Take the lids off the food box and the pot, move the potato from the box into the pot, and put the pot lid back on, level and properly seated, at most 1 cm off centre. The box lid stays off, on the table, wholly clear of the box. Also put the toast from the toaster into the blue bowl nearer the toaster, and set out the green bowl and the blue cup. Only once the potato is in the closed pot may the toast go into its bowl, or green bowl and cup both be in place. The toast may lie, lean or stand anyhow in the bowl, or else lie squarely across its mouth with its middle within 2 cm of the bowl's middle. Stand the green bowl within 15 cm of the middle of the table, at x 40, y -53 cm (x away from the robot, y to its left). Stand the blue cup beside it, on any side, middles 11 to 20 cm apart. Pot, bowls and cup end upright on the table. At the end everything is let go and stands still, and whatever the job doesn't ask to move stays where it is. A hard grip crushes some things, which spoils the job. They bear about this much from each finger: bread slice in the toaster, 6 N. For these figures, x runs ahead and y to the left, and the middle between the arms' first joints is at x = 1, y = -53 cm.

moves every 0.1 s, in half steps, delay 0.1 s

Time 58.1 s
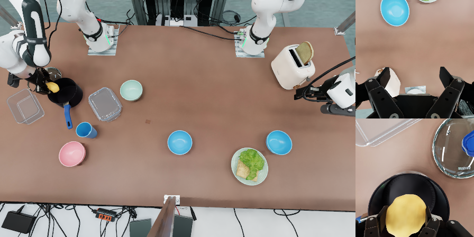C572 R324730374499600504488496599060e382594450 L627664326494598517401493507088e630597433

R524488499494500498490
R522490497494500498490
R522490495494500498490
R522490495
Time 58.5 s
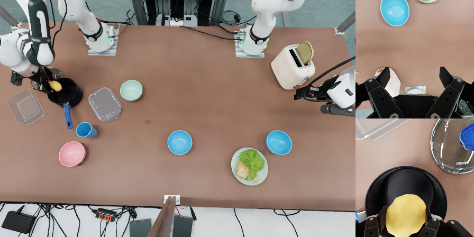C572 R327730375499600504488496599060e386595451 L627664326494598517401493507088e630597433

R520490496
R516490494
R510490492
R506490490
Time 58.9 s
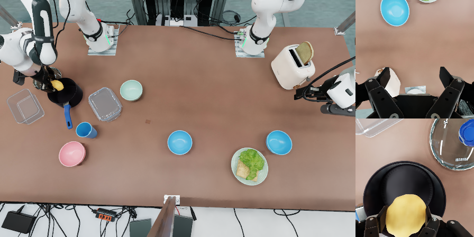C572 R329730376499600503488496599060e389595452 L627664326494598517401493507088e630597433

R506490488494502496490
R506490488494502496490
R506490490
R504494492
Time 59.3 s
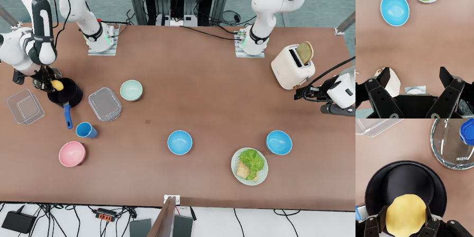C572 R329729376500600502488498599060e390595453 L627664326494598517401493507088e630597433

R504496494
R502498496
hold
hold
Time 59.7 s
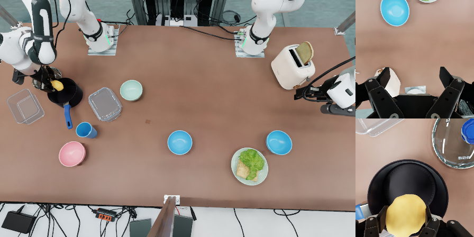C572 R330729375500600501488499599060e390595453 L627664326494598517401493507088e630597433

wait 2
R498528498
R496558500
R496566500
R498586500
R504588494
R510582486496502492490
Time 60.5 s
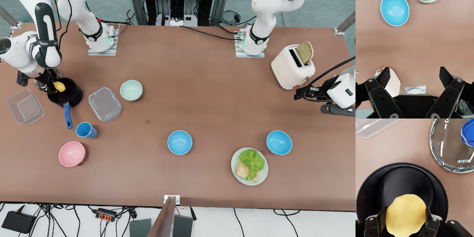C572 R328737378496600504488496599060e386596449 L627664326494598517401493507088e630597433

R515556478492502488490
R513538472490500488490
R509526472490500492490
R509522470490498496490
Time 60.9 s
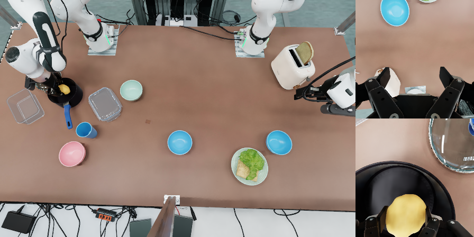C572 R328748379499600506489494599060e376596442 L627664326494598517401493507088e630597433

R507520474490498498490
R499518478492498502490
R494518482494498504490
R492516482
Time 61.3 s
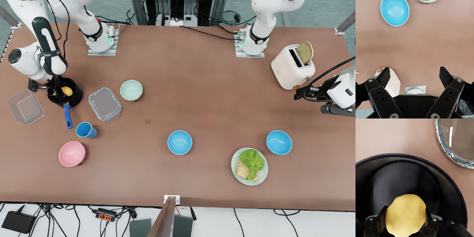C572 R330751378502600503489497599060e375598438 L627664326494598517401493507088e630597433

R490516482
R490514480
R490508480
R492502480
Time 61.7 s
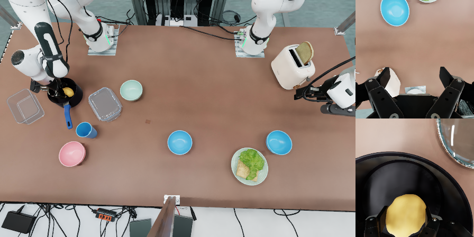C572 R330754378501600503489497599060e377599435 L627664326494598517401493507088e630597433

R492496480
R493494478
R495494478
R496494480
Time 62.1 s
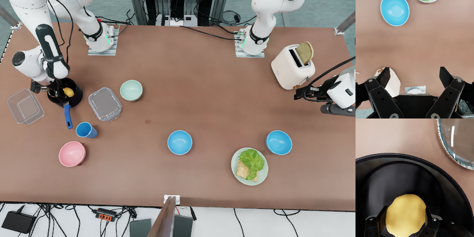C572 R330755378501600504489497599060e377600434 L627664326494598517401493507088e630597433

R496494484
R498496490
R500496494
R502498498
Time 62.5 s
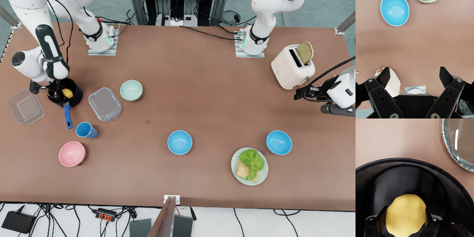C572 R329754376499600502488498599060e377600434 L627664326494598517401493507088e630597433

R504498498
R504498500
R504498500
R504498500
R504498500
R504498500
R504498500
R504498500
R504498500
R504498500500500498514
R504498500500500498510
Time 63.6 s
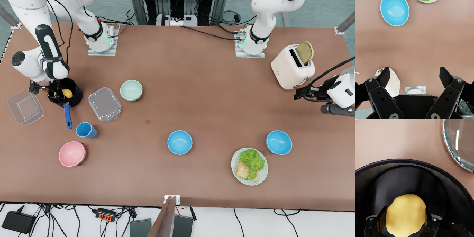C572 R329754375499600501488499599060e377600434 L627664326494598517401493507088e630597433

R504498500500500498510
hold
hold
R500502504
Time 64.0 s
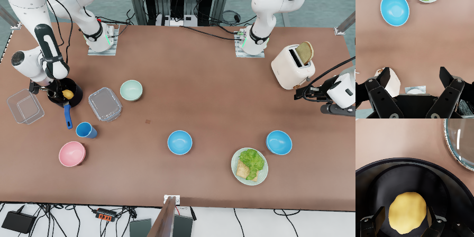C572 R329754375500600501488499599070e377600434 L627664326494598517401493507088e630597433

R500502504
R500502504
R500502504
R498502504
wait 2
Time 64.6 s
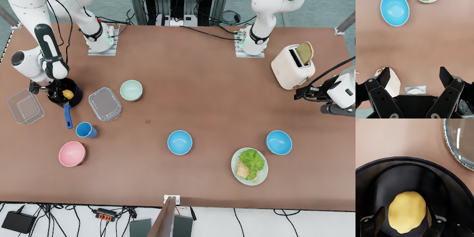C572 R329754375500600501488499599070e376600434 L627664326494598517401493507088e630597433

R500460502
R500430498
R504422500
R520402502498502494500
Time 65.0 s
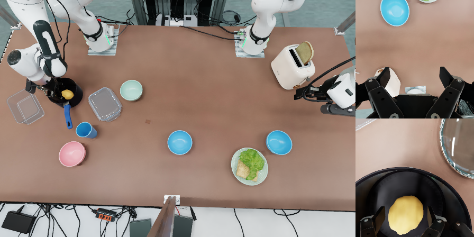C572 R326749375497600503487497599070e376598438 L627664326494598517401493507088e630597433

R528394509498502492500
R499414526498494494512e574488568
R461420533498486502512e585496550
R439428529494482510511e583500536
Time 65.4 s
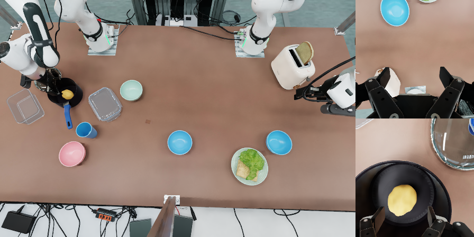C572 R329741379506600503487498599077e372593449 L627664326494598517401493507088e630597433

R415444536494480516500
R411464542496480516500
R417476542498482514500
R415482544498480512500
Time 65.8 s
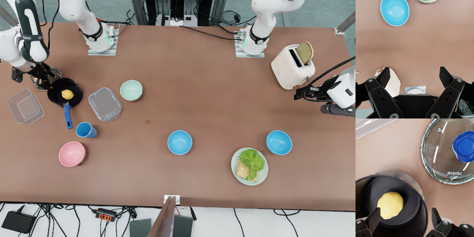C572 R319736386506600502477500597082e376593452 L627664326494598517401493507088e630597433

R407482544498480514500
R405484542498480514500e498500500
R401484544498478514500
R401486542498478514500
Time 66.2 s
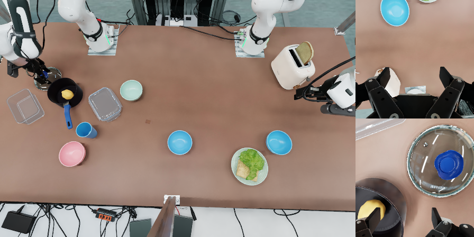C572 R310737395506600502469500595082e373592453 L627664326494598517401493507088e630597433

R405488538498478514500
R425488522498484512500
R436490514498486510500
R442490505498488510500
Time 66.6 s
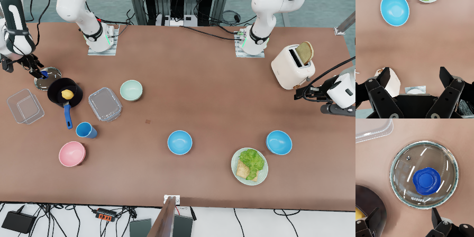C572 R300737403504600502461500592082e371592453 L627664326494598517401493507088e630597433

R442488503498488510500
R442488501498490510500
R444486499496490510500
R448486495496492510500
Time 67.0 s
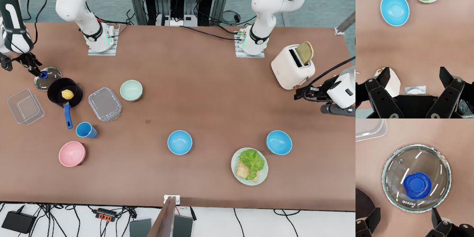C572 R297738407504600503457499590082e367592454 L627664326494598517401493507088e630597433

R450484493496492510500
R450484491498492510500
R450484491498492510500
R452482489498494510500
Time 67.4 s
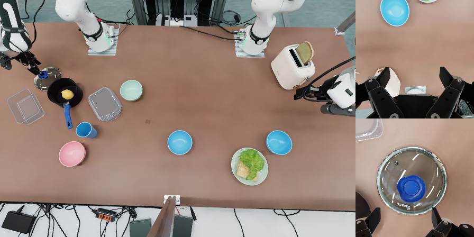C572 R294738409504600502454500589082e365592454 L627664326494598517401493507088e630597433

R454482483496496508500
R458480481496496508500
R459480479496496510500
R461480477496496510500
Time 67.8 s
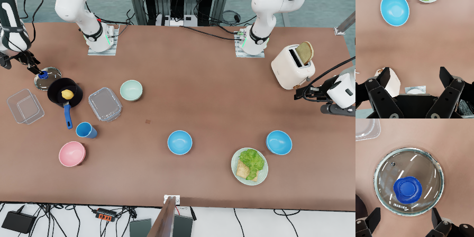C572 R293738410504600502453500588082e364592454 L627664326494598517401493507088e630597433

R463480477498496510500
R463480479498498510500
R470482481498500508500
R480488486
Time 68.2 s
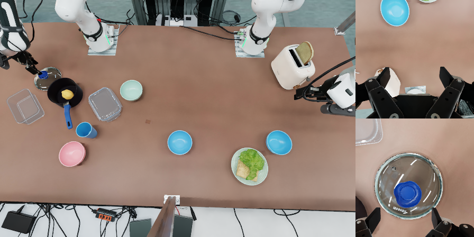C572 R290737409501600502451499587082e364592454 L627664326494598517401493507088e630597433

R490494492
hold
hold
R504502500
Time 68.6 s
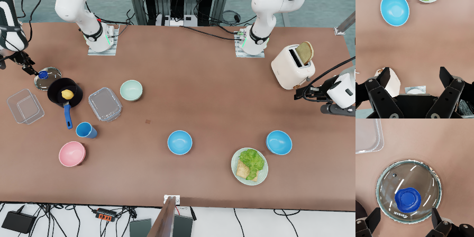C572 R288736407500600501452499588082e363592455 L627664326494598517401493507088e630597433

hold
hold
hold
R502526500
R502548500
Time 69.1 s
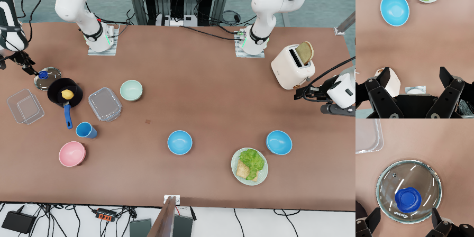C572 R288736407500600501452499588082e362592455 L627664326494598517401493507088e630597433

R504564500
R508558500
R508554498496500494500
R504544500496500496500
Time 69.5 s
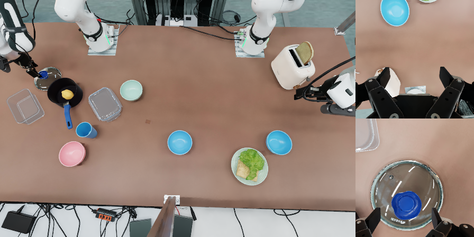C572 R288743407498600503452497588082e353593457 L627664326494598517401493507088e630597433

R500536500
R500530502
R498526504
R498522502
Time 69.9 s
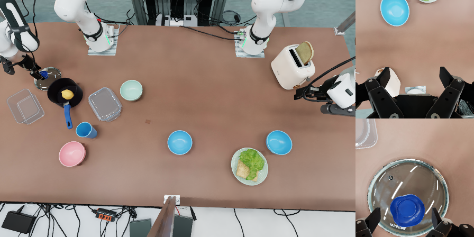C572 R288748407499600501452498588082e343594460 L627664326494598517401493507088e630597433

R498520500
R498520498
R498516496
R498510496
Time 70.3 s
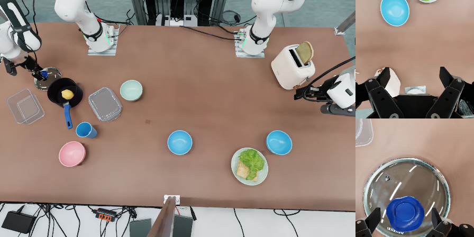C572 R288752407499600501452498588082e339596461 L627664326494598517401493507088e630597433

R496504496
R496500498
R494496500
R496496502
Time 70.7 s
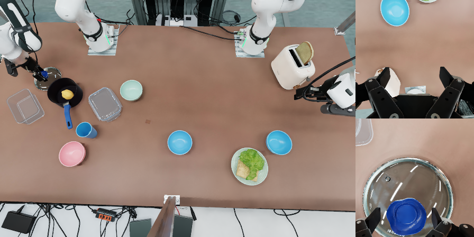C572 R288753407500600501452499588082e336597461 L627664326494598517401493507088e630597433

R498498502
hold
hold
hold
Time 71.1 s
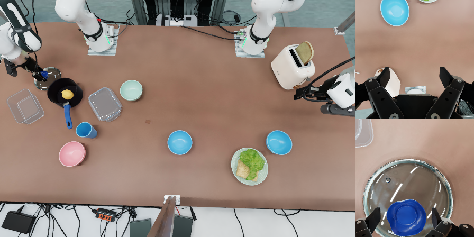C572 R288753407500600501452499588082e336597461 L627664326494598517401493507088e630597433

hold
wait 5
R498498502502500500460
R498498502500500500460
R498498500500500500460
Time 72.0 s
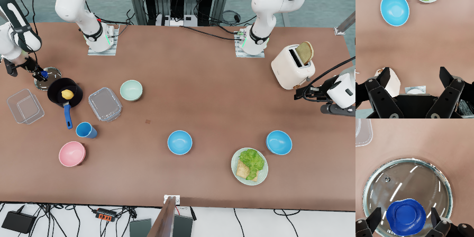C572 R288753407500600501452499588071e336597461 L627664326494598517401493507088e630597433

R498498500500500500460
R502492502500500500460
R500492500500500500460
R500492500500500500460
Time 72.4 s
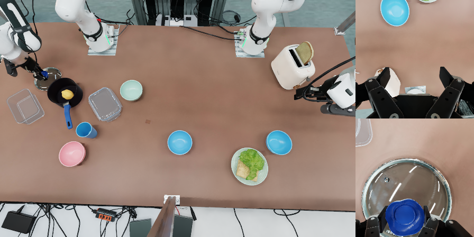C572 R288753407500600501452499588058e336597461 L627664326494598517401493507088e630597433

R500492500
R500492500
R500492500
R500492500
R500450500
R498410502
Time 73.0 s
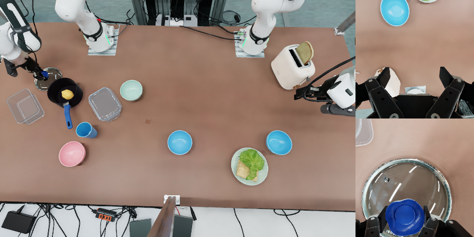C572 R289752406501600501453500588058e339596461 L627664326494598517401493507088e630597433

R502374500
R506354504506496510490e760480422
R526360489510496514490e762498432
R545370471508496516490
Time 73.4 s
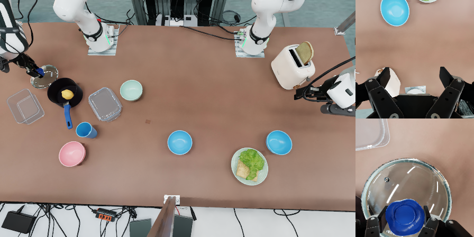C572 R292739404507600498453505588058e358593455 L627664326494598517401493507088e630597433

R559408457506498516490
R567444448502498512490
R563472452500500506490
R563488454
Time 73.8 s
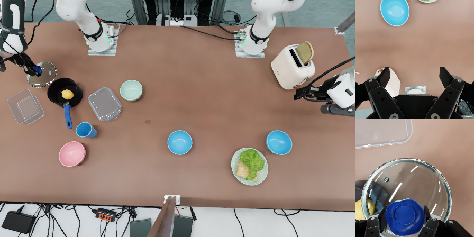C572 R302725396500600502450498587058e386595450 L627664326494598517401493507088e630597433

R561494455498506500490
R557492455496506500490
R539490465496506502490
R531486469498506504490
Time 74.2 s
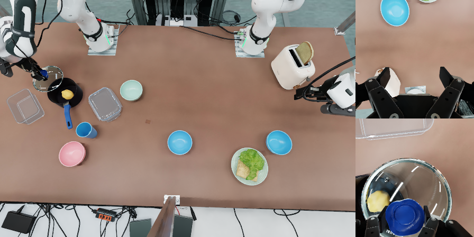C572 R312725390501600502450499586058e392597451 L627664326494598517401493507088e630597433

R523484471498506504490
R523484471498506504490
R519482472496504502490
R515482474496504502490
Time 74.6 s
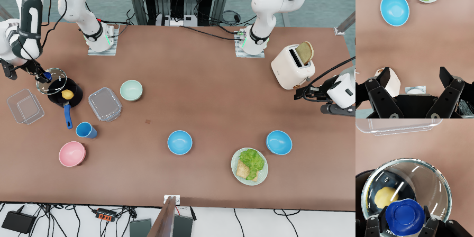C572 R317725386501600503450498587058e395597452 L627664326494598517401493507088e630597433

R511482476496504502490e520506504
R509484478496506502490e518506502
R510484480498506502490
R506484480498506502490
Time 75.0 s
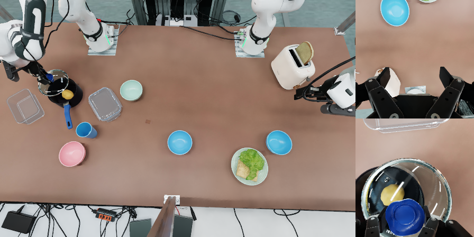C572 R321725384501600502450498586058e397598452 L627664326494598517401493507088e630597433

R504482482498506502490
R498482484496506502490
R496484488496506502490
R492484490496504502490
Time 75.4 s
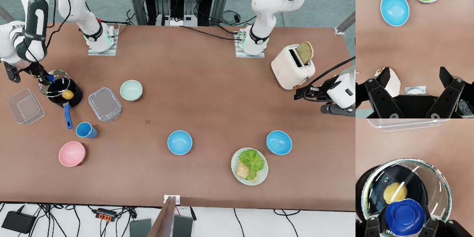C572 R323725382501600503450498587058e398599452 L627664326494598517401493507088e630597433

R492484490496504502490
R492484490496504502490
R492484490496504502490
R494486492496504502490
R496488494
R498494498
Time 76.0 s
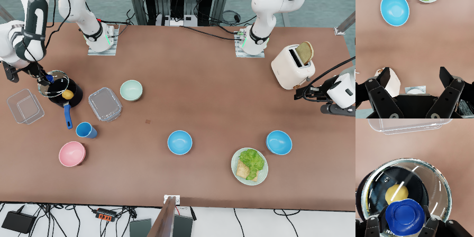C572 R322723381500600502451498587058e398599452 L627664326494598517401493507088e630597433

hold
hold
hold
hold
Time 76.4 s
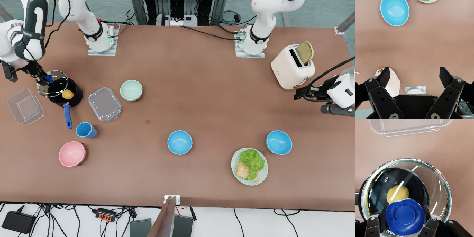C572 R322723381500600501452499588058e399599453 L627664326494598517401493507088e630597433

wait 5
R510510496504500504490
R518518490506500508490
R524526483508500512490
R524530479510498516490
R516526480510498516490
R504522484508498516490
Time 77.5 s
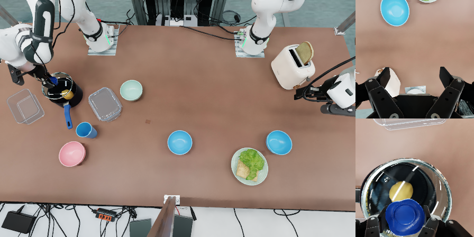C572 R328726379497600504453495588058e400600452 L627664326494598517401493507088e630597433

R492512486506498512490
R484506488504498510490
R484500488504498508490
R486498486502498508490
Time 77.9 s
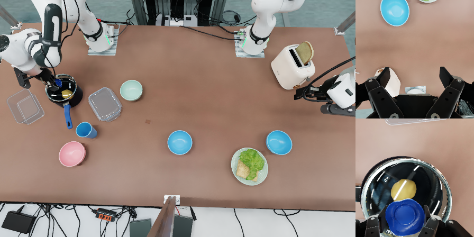C572 R330729378494600506453492588058e402601451 L627664326494598517401493507088e630597433

R490498484502498508490
R492498484502498506490
R492498484502496506490
R492496484502496506490
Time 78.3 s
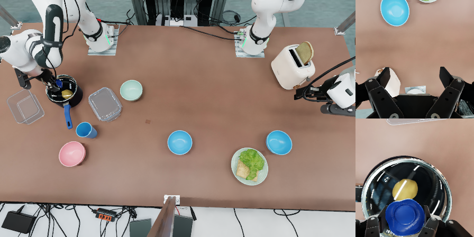C572 R331730377494600506453492588058e402601450 L627664326494598517401493507088e630597433

R494496484502498506490
R496498482502498506490
R494500486502498504490
R490502488500496500490
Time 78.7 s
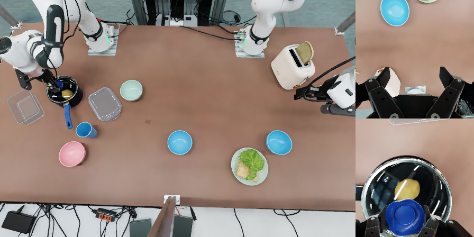C572 R332729376494600506453492588058e402601450 L627664326494598517401493507088e630597433

R486502492498498498490
R484504494496498496490
R484506494494496494490
R486508494492496490490
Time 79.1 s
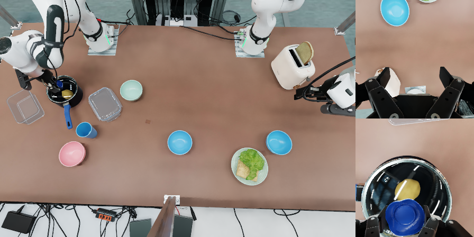C572 R332729376494600506454492588058e402601450 L627664326494598517401493507088e630597433

R488510494492496488490
R492514494490496486490
R496514492492496488490
R498512490492494490490
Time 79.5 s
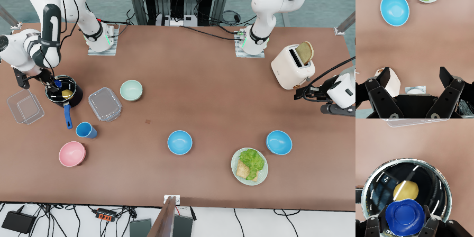C572 R330729377495600504454494589058e401600450 L627664326494598517401493507088e630597433

R500510488494494490490
R500510488494494492490
R500508488494496494490
R500508490496496494490
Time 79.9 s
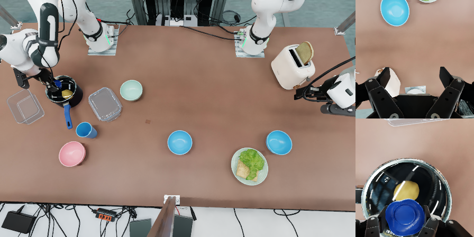C572 R330730376497600503453496588058e398599450 L627664326494598517401493507088e630597433

R502506492498498494490
R502504496
R500502496
R500498496
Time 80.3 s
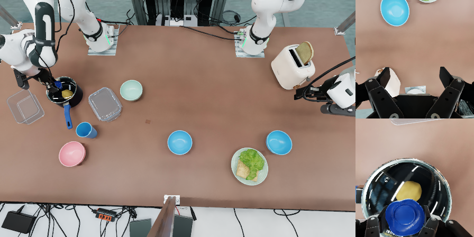C572 R330731376500600501452499588058e394598450 L627664326494598517401493507088e630597433

R500496496
R500496498
hold
hold
